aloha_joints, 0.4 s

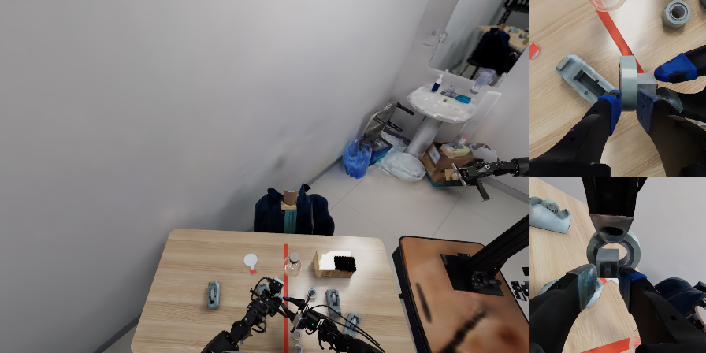R joints 20 34 -69 73 -1 -12 39, 277 18 167, 50 87 2, 69 -41 60, 17. L joints -13 -29 34 119 -27 13 73, 283 49 188, 51 -31 -80, -52 -86 1, 12. Camera -69 66 1278, 68 4 -73, 6 -100 -1
[-0.227, -0.503, 0.600, 2.085, -0.477, 0.235, 1.283, 0.13, 0.347, 0.592, -1.196, 1.266, -0.025, -0.214, 0.677, 0.18]

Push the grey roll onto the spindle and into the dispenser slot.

[-0.226, -0.506, 0.596, 2.084, -0.469, 0.236, 1.281, 0.00, 0.415, 0.433, -1.185, 0.859, 0.002, -0.186, 1.155, 0.03]
